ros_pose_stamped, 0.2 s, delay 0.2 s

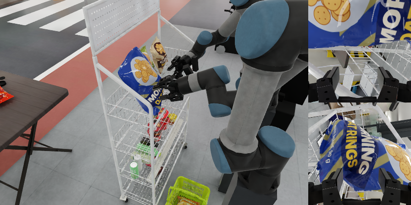R 507 -159 1002, 33 93 -13, 17 7 98, 50. L 468 116 1066, 87 12 -48, -45 -23 -87, 54. Camera 186 848 1649, 30 -72 -63, -92 -38 0
right_pose: {position: {x: 0.5066, y: -0.1588, z: 1.0016}, orientation: {x: 0.179, y: 0.729, z: 0.657, w: 0.068}}
right_gripper: {position: 0.0502}
left_pose: {position: {x: 0.4675, y: 0.1164, z: 1.0659}, orientation: {x: -0.692, y: 0.510, z: -0.367, w: 0.355}}
left_gripper: {position: 0.0542}

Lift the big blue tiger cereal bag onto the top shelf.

right_pose: {position: {x: 0.4924, y: -0.1631, z: 1.0024}, orientation: {x: 0.187, y: 0.726, z: 0.657, w: 0.076}}
right_gripper: {position: 0.0850}
left_pose: {position: {x: 0.4543, y: 0.1138, z: 1.0727}, orientation: {x: -0.693, y: 0.509, z: -0.366, w: 0.356}}
left_gripper: {position: 0.0850}
